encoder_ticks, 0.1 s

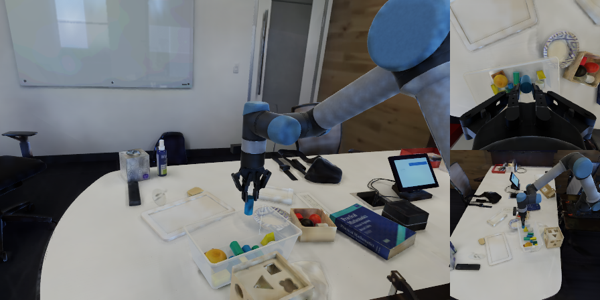R joints -167 -53 90 -125 -90 10, 606 283 200, -5 -1 -100, 7 -100 0, 27. Camera -155 625 650, 90 -29 -34, -29 -96 6
152,1445,3077,628,1028,2157,27

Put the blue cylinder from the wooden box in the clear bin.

152,1451,3078,621,1028,2157,0
